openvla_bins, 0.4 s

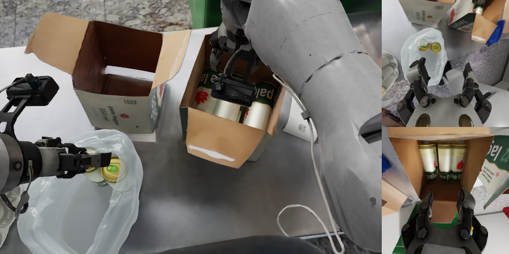R 85 -120 731, 0 35 94, -96 -27 10, 59. L -175 50 613, 39 2 92, 92 0 -39, 85. Camera 912, 0 -35 -94

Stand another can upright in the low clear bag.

128 128 128 128 128 128 124 130 140 116 146 138 166 181
